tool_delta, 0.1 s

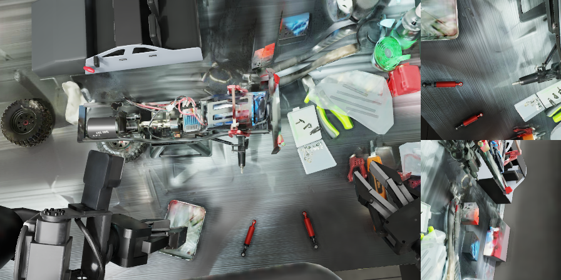R 207 696 102, -48 35 80, 86 1 51, 25. L -110 706 16, 60 79 12, 79 -55 -29, 33. Camera 852, -6 97 23, 100 7 0

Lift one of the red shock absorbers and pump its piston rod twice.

R497497503501501500499 L501506513502496501499
